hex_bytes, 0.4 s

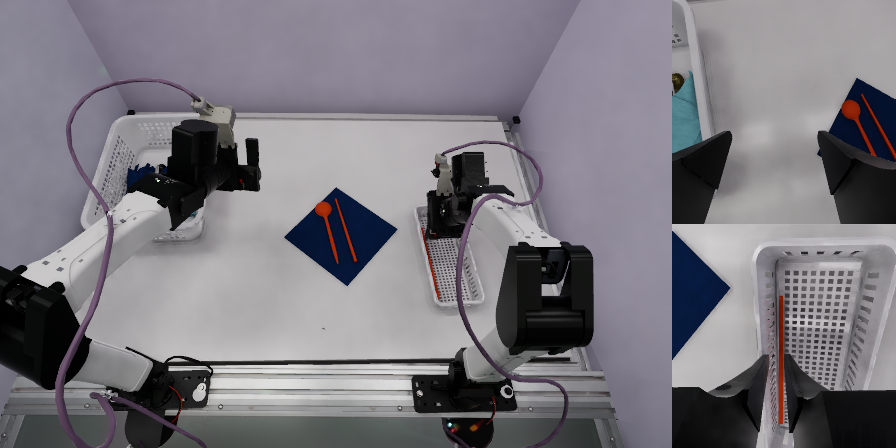R 231 806 474, -18 89 43, 98 16 9, 14. L -198 664 541, 17 51 84, 99 -7 -15, 86. Camera 869, 1 85 52, 100 -1 0

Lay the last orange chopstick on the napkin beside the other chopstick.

79B7FE8C58008097FED96800800800800800800002
